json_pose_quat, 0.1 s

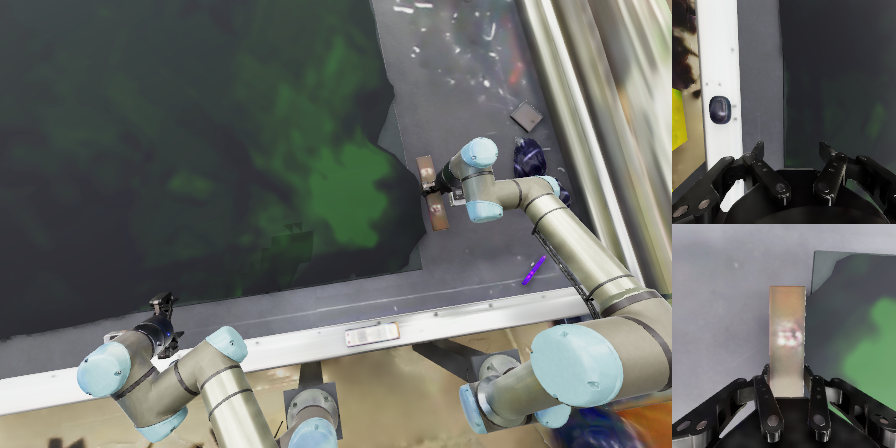R 626 -180 76, -1 0 -100, -3 100 0, 53. L 353 620 164, 23 0 -97, 97 0 23, 87. Camera 372 266 1057, 19 -11 -98, -14 -99 8
{"right": {"position": [0.626, -0.180, 0.076], "rotation": [0.004, 0.016, -1.000, -0.002], "gripper": 0.053}, "left": {"position": [0.353, 0.620, 0.164], "rotation": [0.081, 0.702, 0.703, 0.080], "gripper": 0.087}}

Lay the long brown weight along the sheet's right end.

{"right": {"position": [0.629, -0.103, 0.071], "rotation": [-0.001, 0.007, -1.000, -0.002], "gripper": 0.013}}
